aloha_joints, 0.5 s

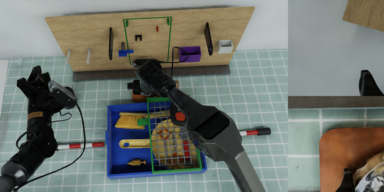R joints 37 143 -124 -7 62 39, 450 8 22, 21 4 -98, 1 -100 -4, 56. L joints -14 73 -30 -35 -42 100, 381 303 276, 98 19 -5, 0 -27 -96, 28. Camera 12 -9 858, 45 3 -89, 0 -100 -4
[-0.245, 1.265, -0.520, -0.610, -0.737, 1.746, 0.28, 0.637, 2.497, -2.156, -0.117, 1.084, 0.676, 0.56]

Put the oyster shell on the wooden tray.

[-0.245, 1.265, -0.520, -0.610, -0.737, 1.746, 0.28, 0.633, 2.495, -2.159, -0.118, 1.091, 0.672, 0.71]
